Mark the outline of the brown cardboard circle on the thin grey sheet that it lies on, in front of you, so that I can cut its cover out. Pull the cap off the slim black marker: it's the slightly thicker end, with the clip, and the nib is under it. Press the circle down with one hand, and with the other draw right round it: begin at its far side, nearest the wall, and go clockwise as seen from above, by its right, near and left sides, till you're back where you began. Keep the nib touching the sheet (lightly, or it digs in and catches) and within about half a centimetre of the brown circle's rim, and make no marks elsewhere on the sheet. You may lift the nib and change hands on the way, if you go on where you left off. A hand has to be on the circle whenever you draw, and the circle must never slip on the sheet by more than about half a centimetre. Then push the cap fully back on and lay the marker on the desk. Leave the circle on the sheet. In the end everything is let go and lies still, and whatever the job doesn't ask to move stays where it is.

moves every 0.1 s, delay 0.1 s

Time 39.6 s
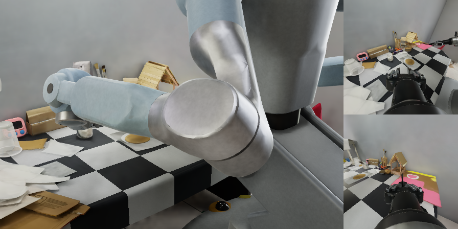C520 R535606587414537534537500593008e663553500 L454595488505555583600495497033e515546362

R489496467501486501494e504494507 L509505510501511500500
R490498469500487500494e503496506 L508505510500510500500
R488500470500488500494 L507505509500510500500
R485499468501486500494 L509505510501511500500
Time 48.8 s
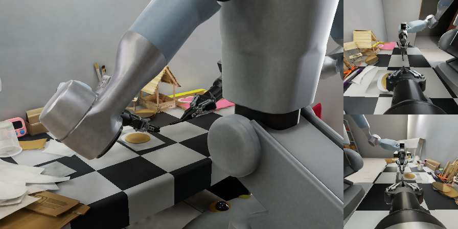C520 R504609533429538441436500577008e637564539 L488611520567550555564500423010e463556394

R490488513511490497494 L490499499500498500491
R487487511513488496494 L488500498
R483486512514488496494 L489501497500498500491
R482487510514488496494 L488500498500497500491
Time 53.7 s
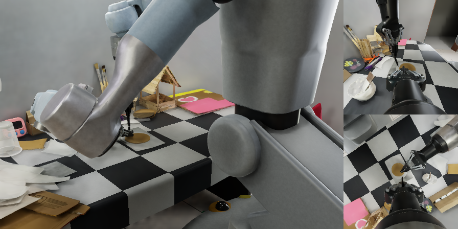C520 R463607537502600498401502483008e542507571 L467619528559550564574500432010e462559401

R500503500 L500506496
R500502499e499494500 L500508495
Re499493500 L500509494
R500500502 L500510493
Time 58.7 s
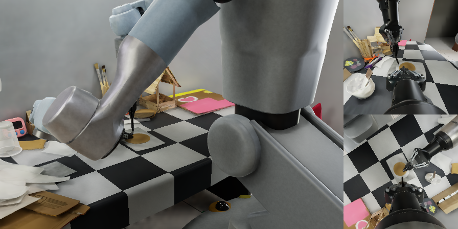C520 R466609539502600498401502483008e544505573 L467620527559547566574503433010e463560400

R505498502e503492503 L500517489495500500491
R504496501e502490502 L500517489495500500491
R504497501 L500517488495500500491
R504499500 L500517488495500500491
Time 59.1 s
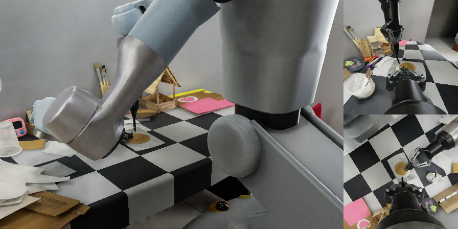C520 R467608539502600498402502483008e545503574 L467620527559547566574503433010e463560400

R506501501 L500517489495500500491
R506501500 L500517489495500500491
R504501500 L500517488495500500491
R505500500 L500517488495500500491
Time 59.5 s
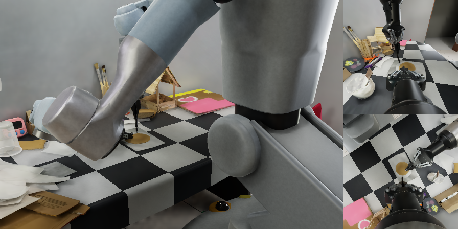C520 R469609540502600498401502483008e546503574 L467620527559547566574503433010e463560400

R506499500 L500517489495500500491
R507499500 L500517489495500500491
R507499499 L500517489495500500491
R507499499 L500517488495499500491
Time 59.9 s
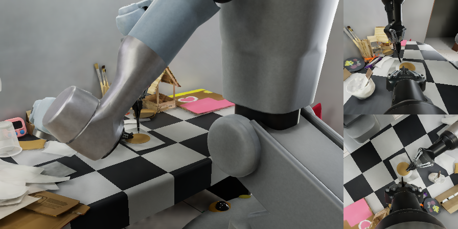C520 R471609539502600498401502483008e547503575 L467620527559547566574503432010e463560400

R506499499 L500517488495499500491
R506499499 L500517489495500500491
R506499499 L500517489495500500491
R506499499 L500517489495500500491
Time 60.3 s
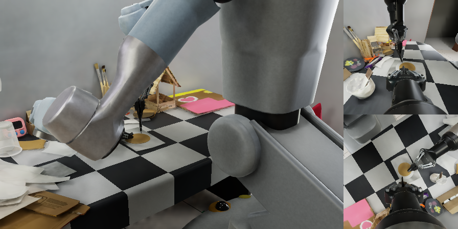C520 R472609539502600498401502483008e548503576 L467620527559547566574503433010e463560400

R506499499 L500517489495500501491
R506499498 L500517489495500501491
R505499498 L500517489495500500491
R506499498 L500517488495500500491
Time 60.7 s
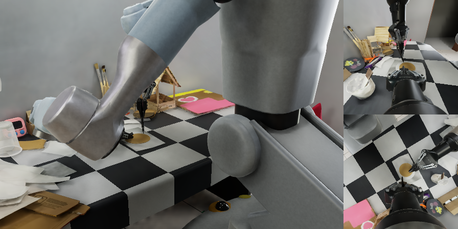C520 R474609538502600498401502483008e549503577 L467620527559547566574503432010e463560400

R506499498 L500517489495500500491
R505500498 L500517489495499500491
R505500497 L500517488495499500491
R506499496 L500517489495500500491
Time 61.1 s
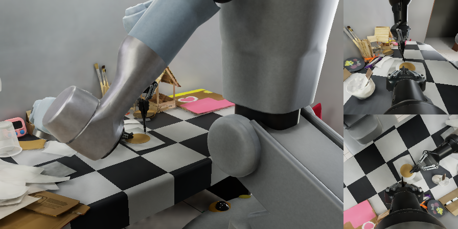C520 R476609538502600498401502483008e550503577 L467620527559547566574503433010e463560400

R506499496 L500517489495500500491
R506499496 L500517489495500500491
R506499496 L500517489495500500491
R505499497 L500517489495500500491
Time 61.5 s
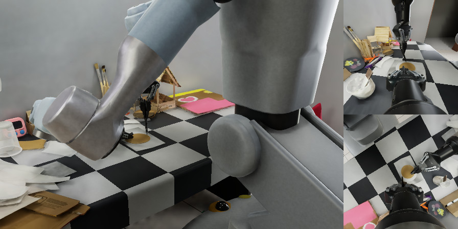C520 R477609536502600498401502483008e551502578 L467620527559547566574503432010e463560400

R504498497 L500517489495500500491
R504496497 L500517489495499500491
R503496498 L500517489495499500491
R502499497 L500517489495500500491
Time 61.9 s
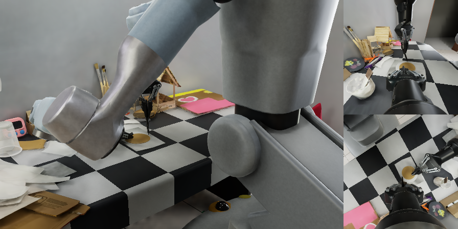C520 R478609535502600499402502483008e551502578 L467620527559547566574502432010e463560401

R503501496 L500517489495500500491
R503502496 L500517489495500500491
R503501495 L500517489495499500491
R504500494 L500517489495499500491
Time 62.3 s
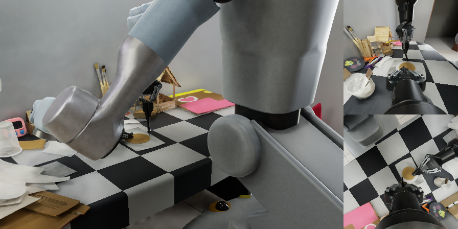C520 R479609534502600499401502483008e551502578 L467620527559547566574502432010e463560401

R504500493 L500517489495500500491
R504500493 L500517489495500500491
R503500493 L500517489495500500491
R503499493 L500517489495499501491
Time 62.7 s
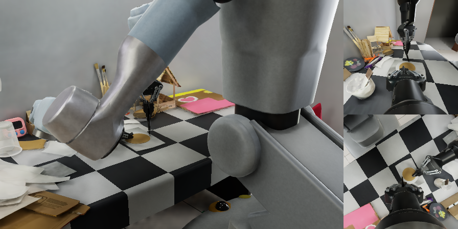C520 R480609533502600499401502483008e551502578 L467620527559547566574502432010e463560400

R503499492 L500517489495499501491
R503499491 L500517488496500500491
R503500492 L500517489496500500491
R502500494 L500517489495500500491
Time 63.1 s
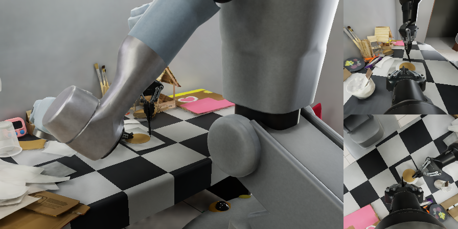C520 R480609531502600499401502483008e551503577 L467620527558547566574503433010e463560400

R502500496 L500517489495500500491
R502500496 L500517489495500500491
R502500497 L500517489495500500491
R502500497 L500517489495500500491
R502500497 L500517489495500500491
R502500497 L500517489495500500491
R501500498 L500517489495500500491
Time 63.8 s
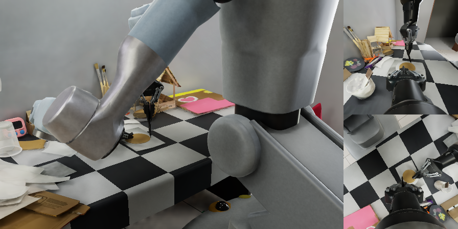C520 R480609530502600499401502483008e550503577 L467620527559547566574503432010e463560400

L500517489495499500491
L500517489495499500491
L500517489495500500491
L500517489495500500491
L500517489495500500491
L500517489495499500491
L500517489495499500491
R500499500 L500517489495500500491
R500498499 L500517489495500500491
R500498497 L500517489495500500491
R500499496 L500517489495500500491
R499499497 L500517489495500500491
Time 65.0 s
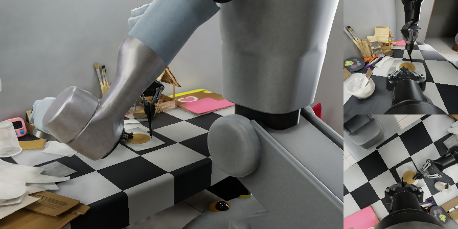C520 R481609529502600498401502483008e550503577 L467620527559547566574503432010e463560400

R499499496 L500517489495499500491
R499499495 L500517489495499500491
R499499496 L500517489495500500491
R499499496 L500517489495500500491
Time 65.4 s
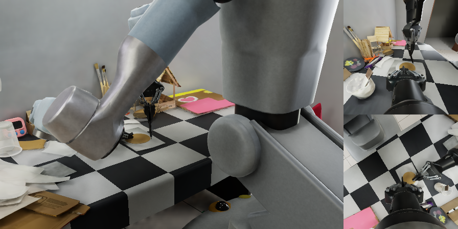C520 R481609527502600498401502483008e549503577 L467620527559547566574502432010e463560400

R498499495 L500517489495500500491
R498499496 L500517489495499500491
R498500497 L500517489495499500491
R497500496 L500517489495500500491
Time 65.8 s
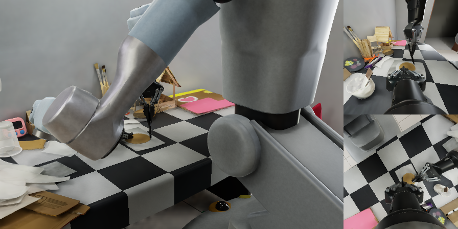C520 R481609526502600498402502483008e548503576 L467620527559547566574502432010e463560401

R497499497 L500517489495500500491
R497498498 L500517489495500500491
R497496498 L500517489495499501491
R496498498 L500517489495499501491
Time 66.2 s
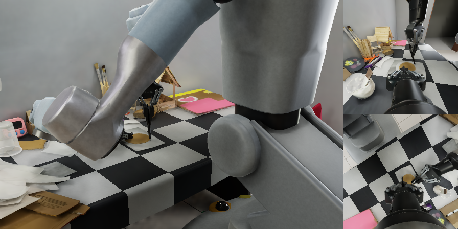C520 R480609524503600498402502483008e547503575 L467620527559547566574502432010e463560401

R496500498 L500517489496500500491
R496501499 L500517489496500500491
R496501499 L500517489495500500491
R495499499 L500517489495500500491
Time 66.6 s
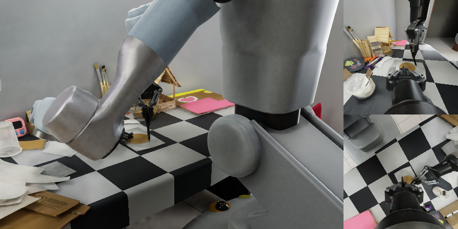C520 R480609522503600498402502482008e546504575 L467620527559547566574503433010e463560400

R495499500 L500517489495500500491
R495499499 L500517489495500500491
R494499499 L500517489495500500491
R495499499 L500517489495499500491
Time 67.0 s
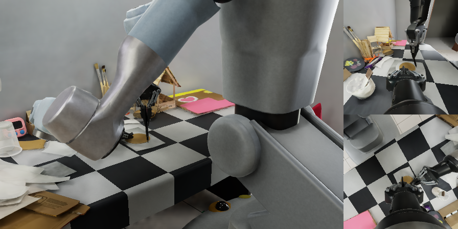C520 R478609521503600498402502482008e545504574 L467620527559547566574503432010e463560400

R495499499 L500517489495499500491
R495499499 L500517489495500500491
R495499499 L500517489495500500491
R497499501 L500517489495500500491
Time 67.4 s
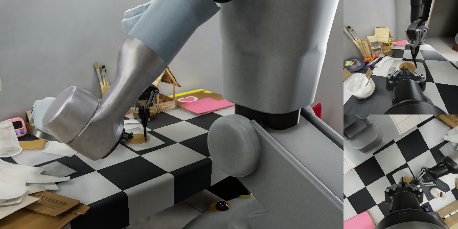C520 R477609520503600498402502482008e544504573 L467620527559547566574503432010e463560400

R498499502 L500517489495500500491
R498499502 L500517489495499500491
R498499502 L500517489495499500491
R498499502 L500517489495500500491
R499499502 L500517489495500500491
R499499502 L500517489495500500491
L500517489495499500491
L500517489495499500491
L500517489495500500491
L500517489495500500491
L500517489495500500491
L500517489495499500491
L500517489495499500491
R500501500 L500517489495500500491
R500502500 L500517489495500500491
L500517489495500500491
L500517489495500500491
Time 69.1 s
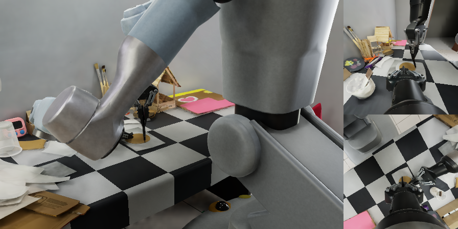C520 R477609520502600498401502483008e544504573 L467620527559547566574502432010e463560400

L500517489495499500491
L500517489495499500491
L500517489495500500491
L500517489495500500491
L500517489495500500491
L500517489495499500491
L500517489495499500491
R500498500 L500517489496500500491
R501496500 L500517489496500500491
R502496502 L500517489495499500491
R504497503 L500517489495499500491
R505498503 L500517489495500500491
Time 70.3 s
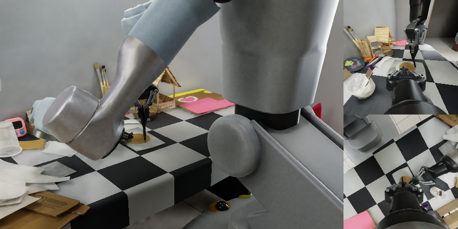C520 R477608521502600499401502483008e544504573 L467620527559547566574503432010e463560400

R505499503 L500517489495500500491
R504499504 L500517489495500500491
R504499504 L500517489495500500491
R503499504 L500517489495499500491
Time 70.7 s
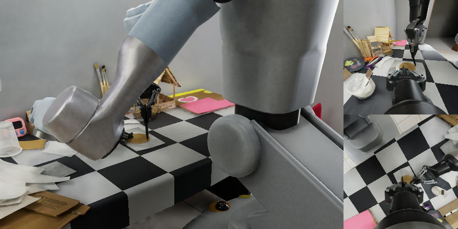C520 R479608522502600498401502483008e546504574 L467620527559547566574503432010e463560400

R502500503 L500517489495499500491
R501501502 L500517489495500500491
R500502500 L500517489495500500491
R500501498 L500517489495500500491
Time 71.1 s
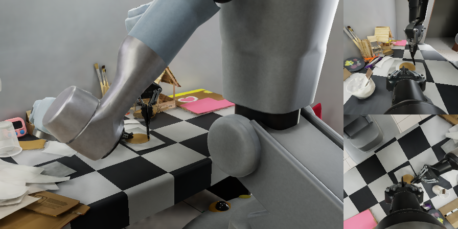C520 R479609523502600498401502483008e547504575 L467620527559547566574503432010e463560400

R499500498 L500517489495499501491
R498500496 L500517489495499501491
R497499495 L500517489495500500491
R498499495 L500517489495500500491
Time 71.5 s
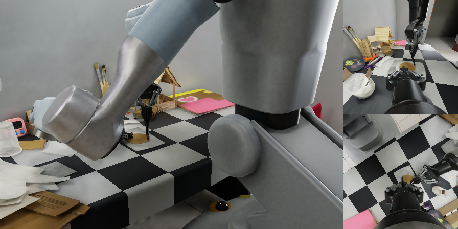C520 R479609523502600499402502483008e546504574 L467620527558547566574503433010e463560400

R497499495 L500517489495500500491
R496499495 L500517489495500500491
R497499495 L500517489495500500491
R497500495 L500517489495500500491
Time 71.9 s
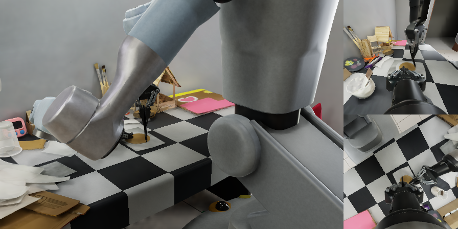C520 R477609522502600499402502483008e545504573 L467620527559547566574502433010e463560400

R496500495 L500517489496500500491
R496499495 L500517489496500500491
R496499496 L500517489495499500491
R495499496 L500517489495499500491
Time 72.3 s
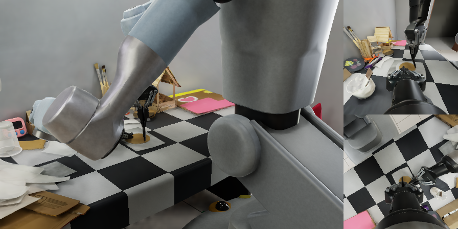C520 R476609520502600499402502483008e543504573 L467620527559547566574503432010e463560400

R495499496 L500517489495500500491
R496499496 L500517489495500500491
R495499496 L500517489495500500491
R496499497 L500517489495499500491
